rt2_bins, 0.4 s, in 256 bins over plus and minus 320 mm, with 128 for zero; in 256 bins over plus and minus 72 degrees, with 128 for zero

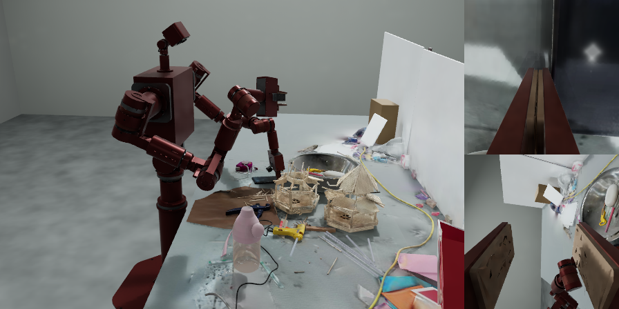R 506 -117 496, 49 84 -23, 5 -29 -96, 37. L 482 204 20, 19 -8 -98, -31 94 -14, 0. Base. Head 1 55. Camera 624 -1764 868, -18 92 -34, 98 19 0

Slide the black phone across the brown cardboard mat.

0 128 128 128 128 128 128 129 130 136 145 136 125 130 159 128 128 128 128 128
